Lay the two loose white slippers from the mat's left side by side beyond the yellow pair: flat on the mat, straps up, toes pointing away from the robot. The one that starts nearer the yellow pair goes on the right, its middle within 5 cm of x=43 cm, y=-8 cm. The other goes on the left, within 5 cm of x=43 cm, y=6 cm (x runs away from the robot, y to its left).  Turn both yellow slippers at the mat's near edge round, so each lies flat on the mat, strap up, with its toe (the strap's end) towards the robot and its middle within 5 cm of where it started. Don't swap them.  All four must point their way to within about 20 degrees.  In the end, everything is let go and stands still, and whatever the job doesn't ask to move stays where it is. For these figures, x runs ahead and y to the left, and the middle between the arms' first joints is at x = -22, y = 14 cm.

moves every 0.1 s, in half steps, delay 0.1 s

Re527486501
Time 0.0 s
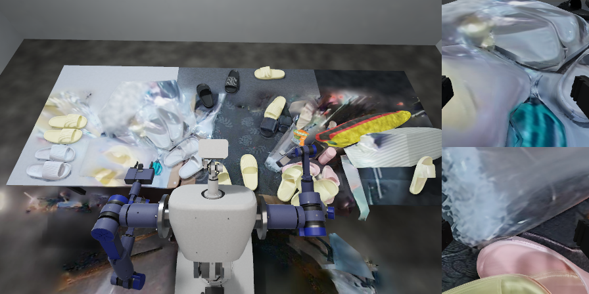C561 R604830411501595531578480559082e629811323 L384817399500536593600502499083e384803244

R496504499e552474503 L495506496
R498504499e560466503 L495506496
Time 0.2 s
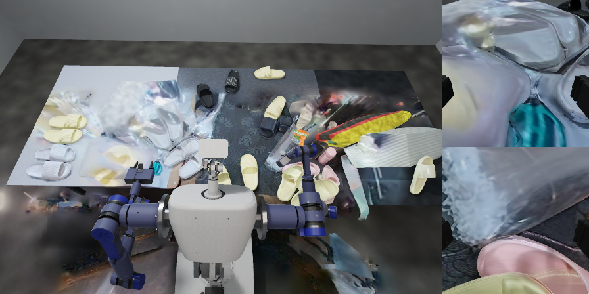C561 R604830411501595530579480559082e633810323 L384816399500536593600502499083e384803244

R496502499e558464504 L496504499
R496502499e555460506 L496504499
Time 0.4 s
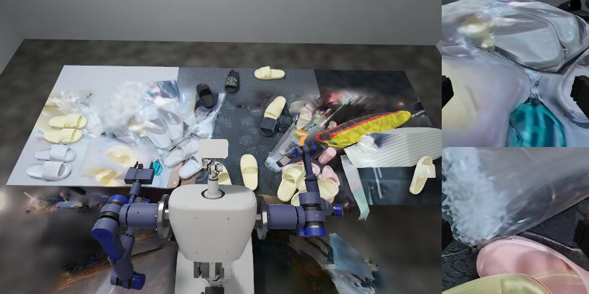C561 R604830411501595531579480559082e639806323 L384816399500536593600502499083e384803244

R497504497e555458506 L496504499
R499504497e552456507 L496504499
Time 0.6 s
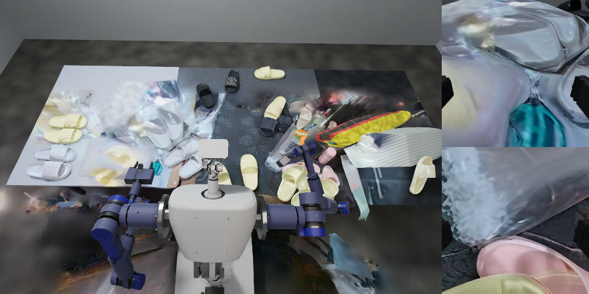C561 R604830411501595531579480559082e645801324 L384816399500536593600502499083e384803244

R499504497e549454510 L496502499
R496502499e547452511
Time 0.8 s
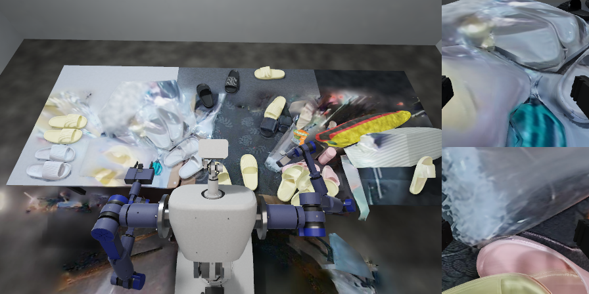C561 R604830411501595531578480559082e650796325 L384816399500536593600502499083e384803244

R496502499e544450513
R496504499e542448512
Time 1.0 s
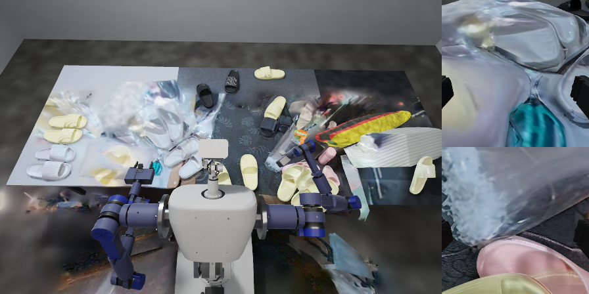C561 R604830411501595531578480559082e655791326 L384816399500536593600502499083e384803244

R499504497e540446513
Re537444515
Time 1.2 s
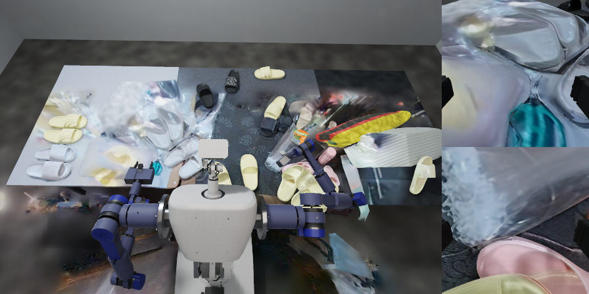C561 R604830411501595531578480559082e660785328 L384816399500536593600502499083e384803244

Re535442516
R496502499e530440516
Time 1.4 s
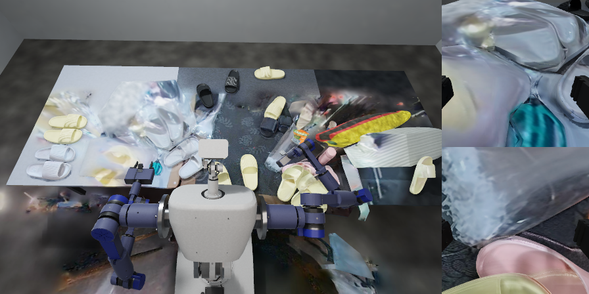C561 R604830411501595531578480559082e664779329 L384816399500536593600502499083e384803244

R496502499e528438518
Re523438518
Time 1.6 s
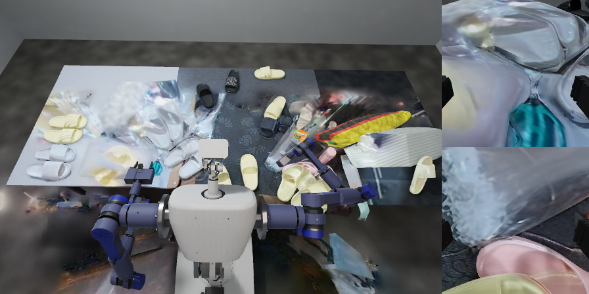C561 R604830411501595531578480559082e667773331 L384816399500536593600502499083e384803244

Re521438518
hold
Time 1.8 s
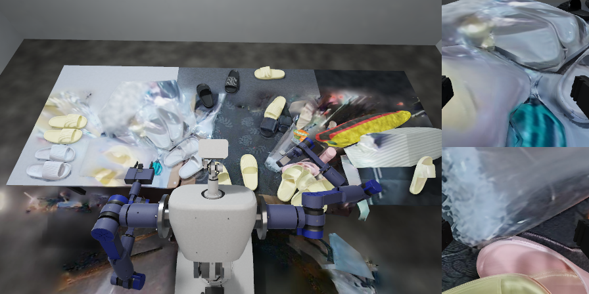C561 R604830411501595531578480559082e669766333 L384816399500536593600502499083e384803244

hold
R497504497
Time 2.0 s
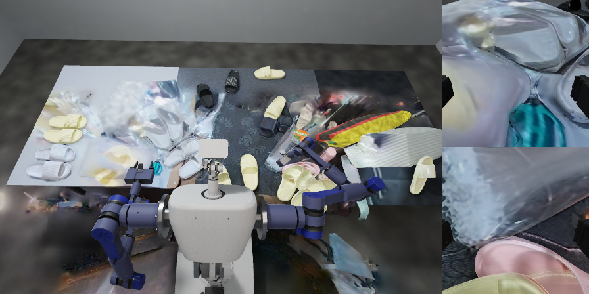C561 R604829411502595531578479559082e671763334 L384816399500536593600502499083e384803244

R497504497
R496502499
R498502499
hold
R486490497496514505500
R472478495495530509500
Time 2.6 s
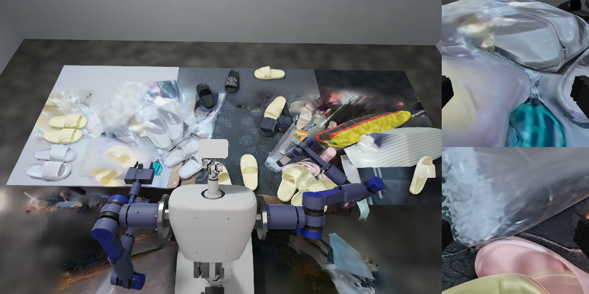C561 R604830411502595530580481557082e670763335 L384816399500536593600502499083e384803244

R441456493491558516500
R420440492484582522500
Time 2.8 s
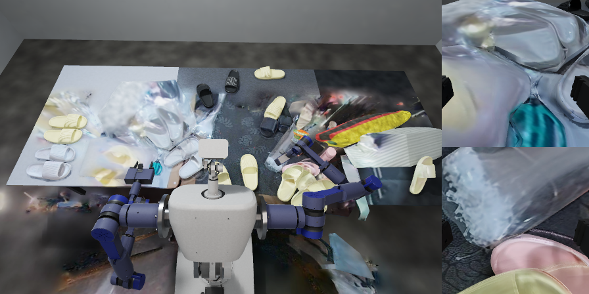C561 R600827410502596527589486543082e667765338 L384816399500536593600502499083e384803244

R407450494484592522500
R404466491483596520500
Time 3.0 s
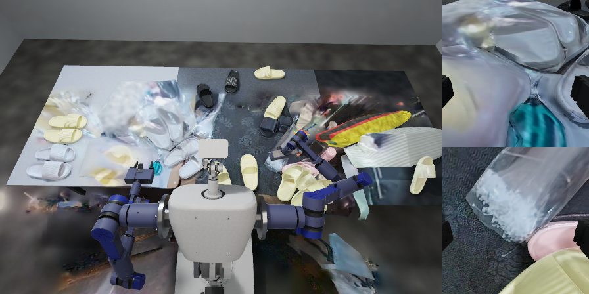C561 R592821409502598521599496510082e659771346 L384816399500536593600502499083e384803244

R401482488482598515500
R400494490481602513500
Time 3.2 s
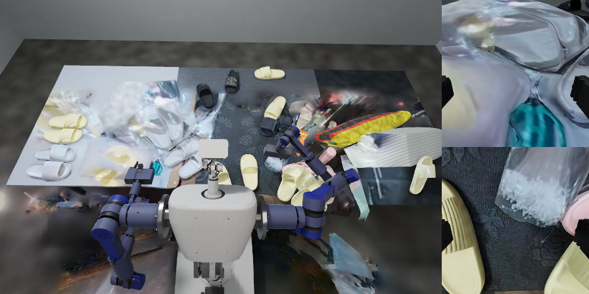C561 R582818408502599513596502472082e648777354 L384816399500536593600502499083e384803244

R400500490482600509500
R402500490484598505500e389530541
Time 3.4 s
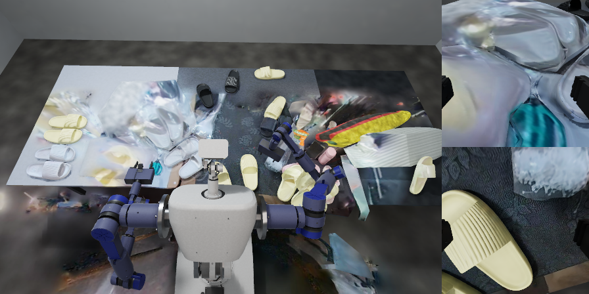C561 R572817407502600506577502436082e635783360 L384816399500536593600502499083e384803244

R405504487482594503500e399518536
R411504489482590498500
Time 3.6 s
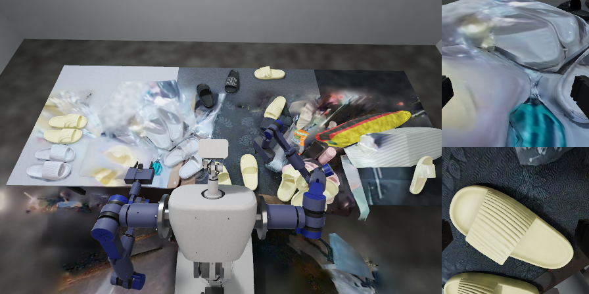C561 R562818406502600499547498412082e623786364 L384816399500536593600502499083e384803244

R432504490486564497500
R454504493492540497500e466496514
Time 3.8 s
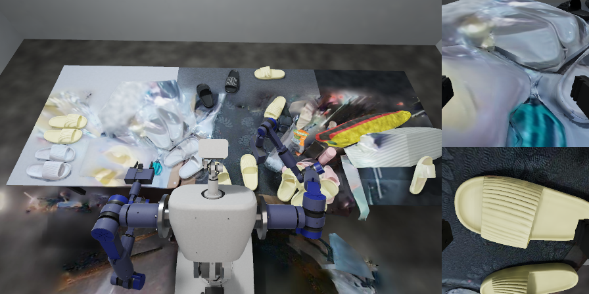C561 R553818405501600493518493402082e614788366 L384816399500536593600502499083e384803244

R480504497496520499500e496488511
R496500501
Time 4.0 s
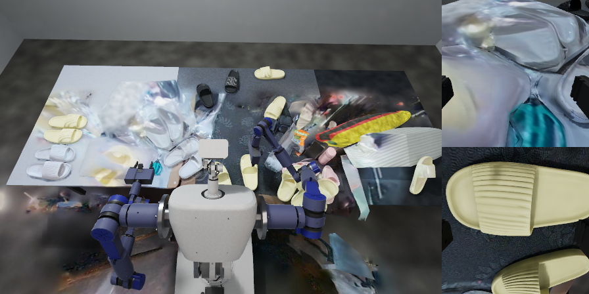C561 R550818404501599490505490401082e610788367 L384816399500536593600502499083e384803244

hold
hold
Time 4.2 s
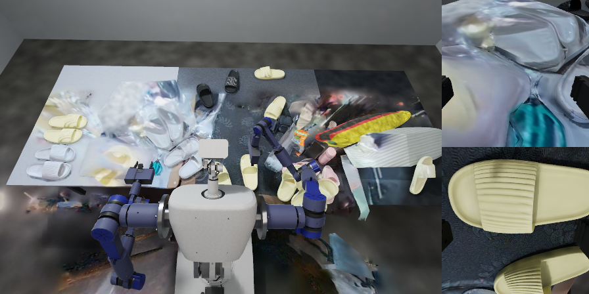C561 R549818404501600490504490401082e611787368 L384816399500536593600502499083e384803244

hold
R496520501
R494540504500498500500
R494562504e520502490
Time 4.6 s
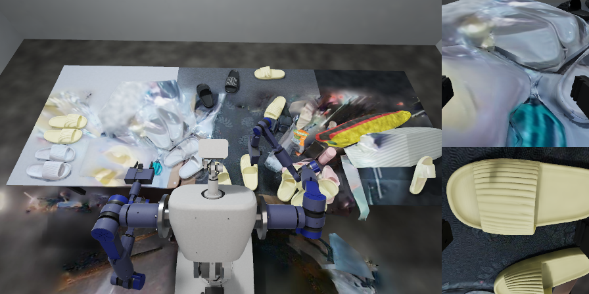C561 R549821405501599490505490401082e611788367 L384816399500536593600502499083e384803244

R494576504500496500500e523504489
R499568504
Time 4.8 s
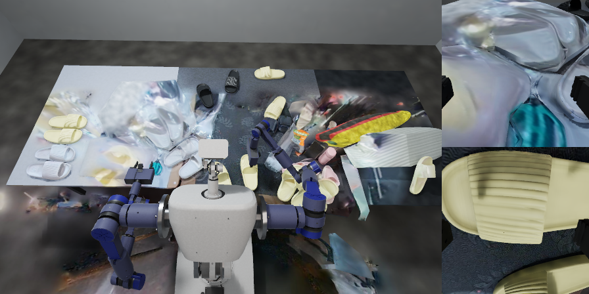C561 R548828405501599490506490401082e612789366 L384816399500536593600502499083e384803244

R499558502
R501540496
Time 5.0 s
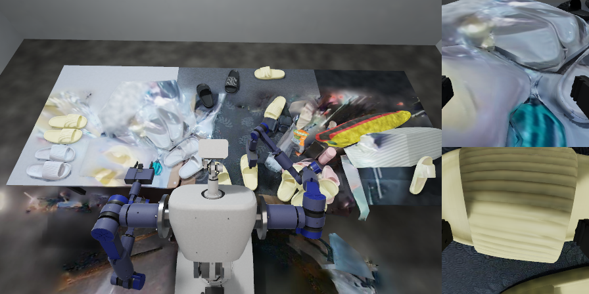C561 R548835406501600490507490401082e613790364 L384816399500536593600502499083e384803244

R502526494
R501516498500500500460
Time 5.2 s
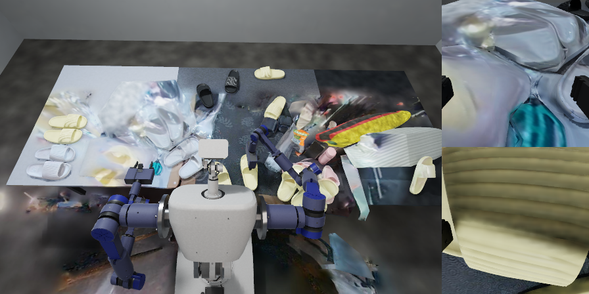C561 R548838405501599490507490401082e614791363 L384816399500536593600502499083e384803244

R500512500500500500460
R500504500500500500460
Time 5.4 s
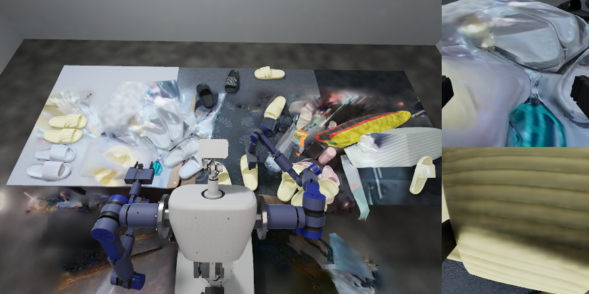C561 R548840405501599490507490401070e614791363 L384816399500536593600502499083e384803244

R498502499500500500460
R498502499500500500460
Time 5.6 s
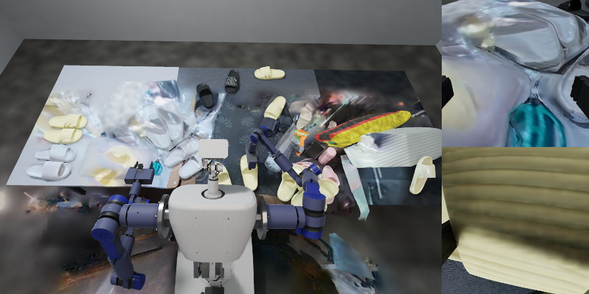C561 R548840405501599490507490401069e614791363 L384816399500536593600502499083e384803244

R500500500500500500460e508494503
R500478500
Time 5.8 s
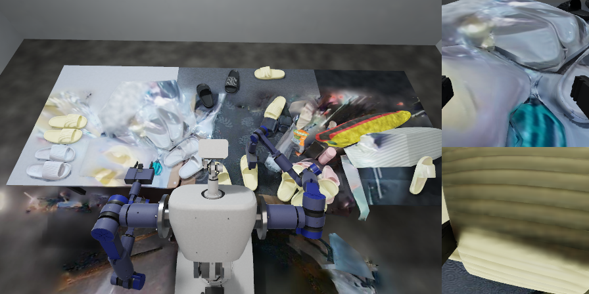C561 R548840405501599490507490401069e614791363 L384816399500536593600502499083e384803244

R502454501e498488512
R502418501
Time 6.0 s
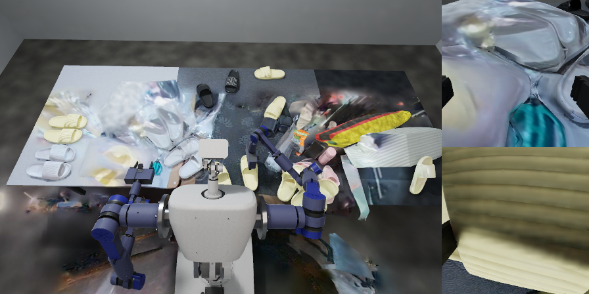C561 R548838405501599489507489401069e614790364 L384816399500536593600502499083e384803244

R499392502502502501490
R499408504
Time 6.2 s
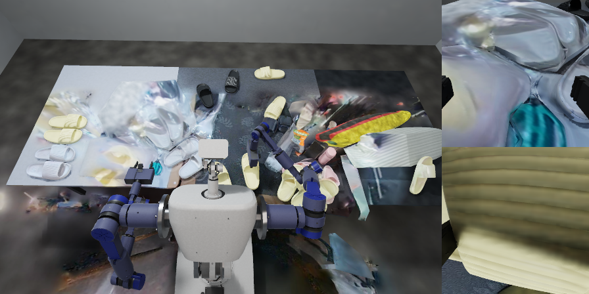C561 R549828405502599489506489401069e614788366 L384816399500536593600502499083e384803244

R499434502e510454533
R500468500e514466522
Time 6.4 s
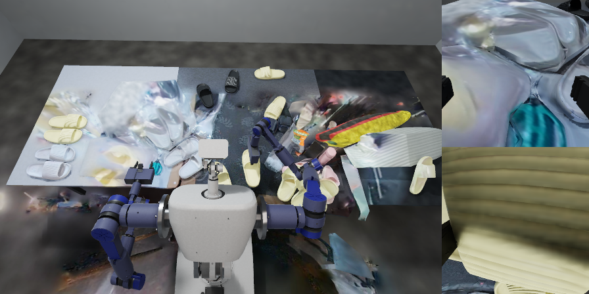C561 R549819405501600490506490401068e614784369 L384816399500536593600502499083e384803244

R503490503
hold
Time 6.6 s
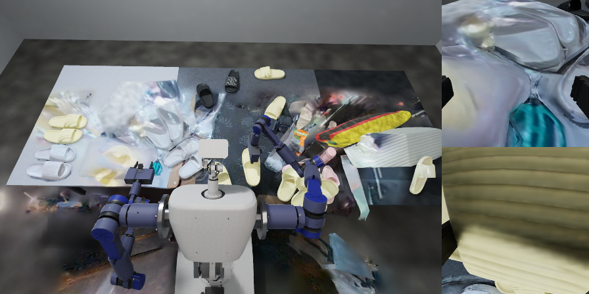C561 R548816405501600491506491401068e615781372 L384816399500536593600502499083e384803244

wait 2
R493500496498488499490
R487500494498474499490
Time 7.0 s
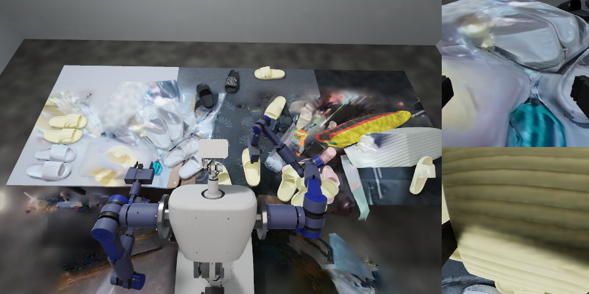C561 R549816405501600490508490401068e615781372 L384816399500536593600502499083e384803244

R480500491500446500490
R471500486500422500490e501452530
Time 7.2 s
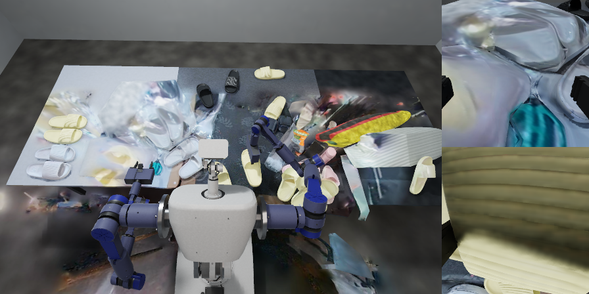C561 R548817404503599490522489403068e614779373 L384816399500536593600502499083e384803244

R471500480500416500490e502446532
R476498477500416500490
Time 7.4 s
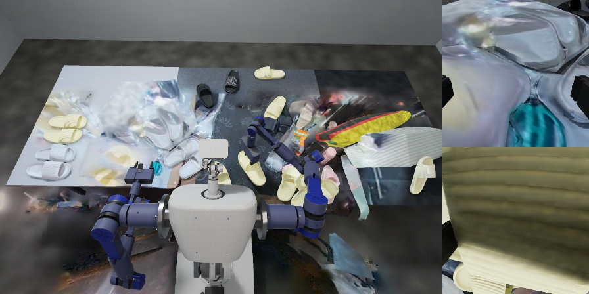C561 R544817402506599491551489415068e614775376 L384816399500536593600502499083e384803244

R480498472500414500490
R480498470501412498490
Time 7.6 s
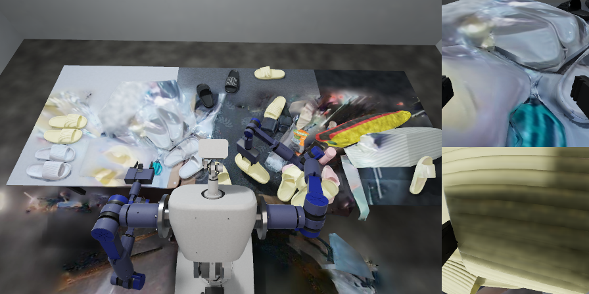C561 R542817400508599493576489436068e613771378 L384816399500536593600502499083e384803244

R488500466501412498490
R492498466502410501490e512462515
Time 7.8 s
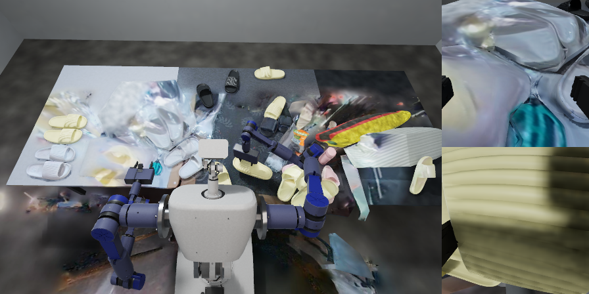C561 R540817396511599496593488465068e613768379 L384816399500536593600502499083e384803244

R499500466500410500490e522462511
R504500468500412500490
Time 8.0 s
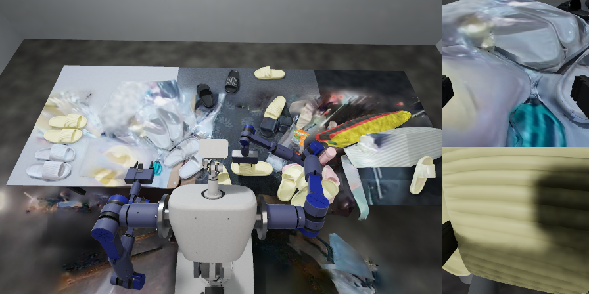C561 R539817393511599500599489499068e614765381 L384816399500536593600502499083e384803244

R510498470500414500490
R516498472500416500490
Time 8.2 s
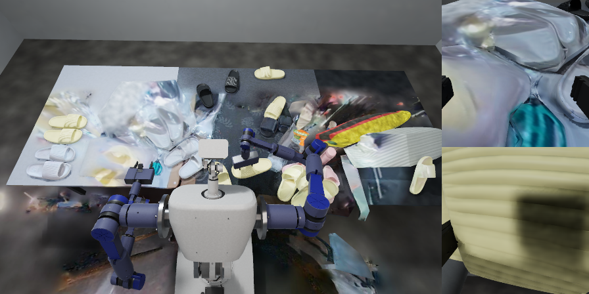C561 R540817389510599503594489533068e616762381 L384816399500536593600502499083e384803244

R519500475502414501490
R523502476502412501490
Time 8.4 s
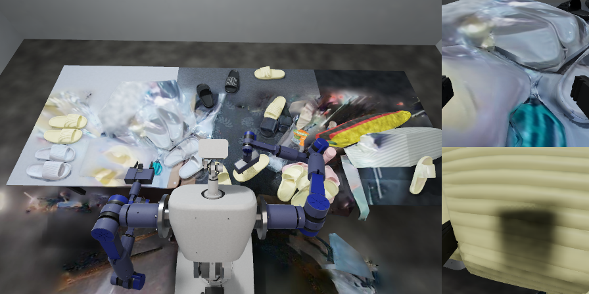C561 R541817386508599506578489562068e620759381 L384816399500536593600502499083e384803244

R529506482500412500490
R530510487500412500490
